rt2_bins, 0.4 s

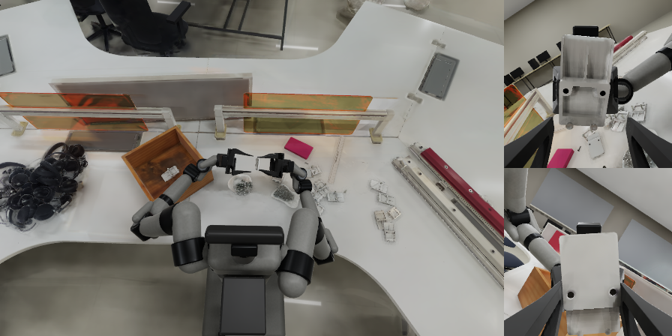R 377 -49 283, -14 92 37, 86 -7 50, 45. L 386 -8 263, -13 -99 7, -86 8 -50, 62. Camera -163 -9 1229, 48 -1 -88, 2 -100 2

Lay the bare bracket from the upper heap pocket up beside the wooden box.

0 128 129 128 129 129 127 255 127 108 127 129 129 128 193
